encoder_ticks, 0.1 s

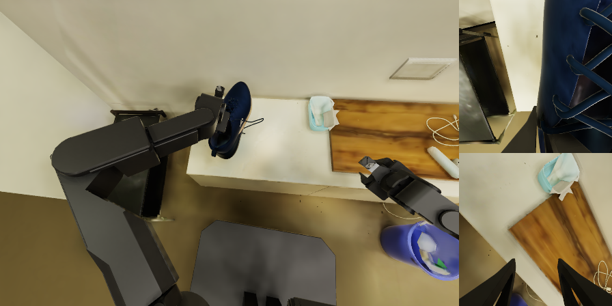R joints -82 65 99 -123 -51 -9 56, 421 -247 190, 60 11 -79, 72 -51 47, 48. L joints 93 -44 -103 97 90 48 -76, 496 269 195, 14 15 -98, -10 -98 -16, 7. Camera 203 122 795, 32 11 -94, 16 -98 -6
1116,2788,3171,652,1466,1944,2689,48,3106,1551,872,3150,3068,2590,1186,7

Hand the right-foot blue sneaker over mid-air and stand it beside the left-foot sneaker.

1130,2852,3142,779,1415,2049,2645,49,3125,1459,810,3151,3058,2542,1181,0
